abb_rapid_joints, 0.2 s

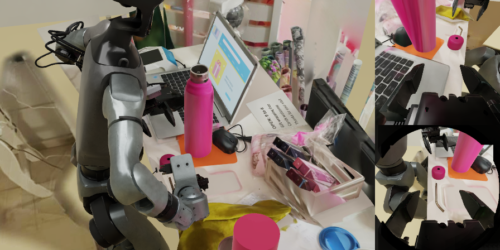R joints -3 -72 38 4 30 -44 56, 108 -140 52, -6 88 -47, 100 6 -1, 81. L joints 37 46 -6 -30 -9 -9 -41, 99 83 37, 36 -81 -47, -91 -41 1, 73. Camera -25 -949 917, 15 75 -64, 98 -19 0
T_ROB_R: MoveAbsJ [-3.0,-72.1,38.4,4.2,30.3,-44.1,56.4], vmax, fine, tool0;
T_ROB_R: g_MoveTo 81.4;
T_ROB_L: MoveAbsJ [36.5,45.9,-5.6,-30.5,-9.2,-8.5,-40.8], vmax, fine, tool0;
T_ROB_L: g_MoveTo 73.1;

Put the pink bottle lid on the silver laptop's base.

T_ROB_R: g_MoveTo 81.8;
T_ROB_L: MoveAbsJ [32.5,37.6,-20.4,-42.2,4.2,7.1,-35.3], vmax, fine, tool0;
T_ROB_L: g_MoveTo 68.0;
